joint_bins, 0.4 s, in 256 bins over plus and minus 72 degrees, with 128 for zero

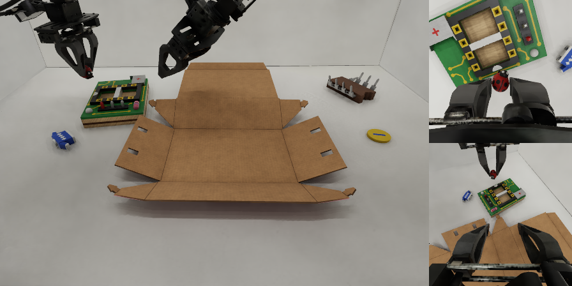R joints 34 28 9 59 24 -82, 410 88 132, 28 64 -72, 92 -39 1, 67. L joints 1 29 -2 -1 63 -77, 462 302 110, 0 0 -100, -98 21 0, 23. Camera -110 -3 320, 80 2 -60, 2 -100 -1

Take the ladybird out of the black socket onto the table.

128 128 128 128 128 128 255 140 135 134 128 116 164 34
